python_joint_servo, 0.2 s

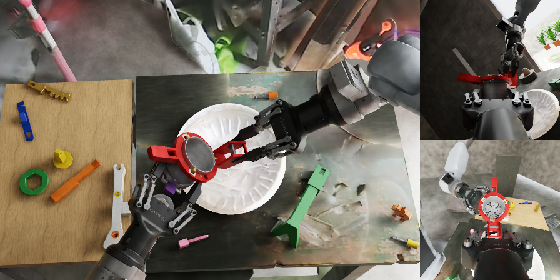R joints 23 58 -85 77 65 10 -56, 454 48 171, -26 81 -52, 95 32 2, 30. L joints 31 -21 73 -120 -8 -7 -61, 421 126 175, 90 -44 6, -32 -75 -58, 66. Camera 92 60 959, 43 4 -90, 8 -100 0
right.servo_j([0.398, 1.020, -1.482, 1.340, 1.135, 0.177, -0.985])
right.gripper.move(0.030)
left.servo_j([0.543, -0.369, 1.272, -2.099, -0.144, -0.126, -1.073])
left.gripper.move(0.066)

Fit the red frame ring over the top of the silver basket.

right.servo_j([0.402, 0.991, -1.489, 1.388, 1.181, 0.093, -0.951])
right.gripper.move(0.000)
left.servo_j([0.542, -0.369, 1.272, -2.100, -0.142, -0.126, -1.072])
left.gripper.move(0.024)
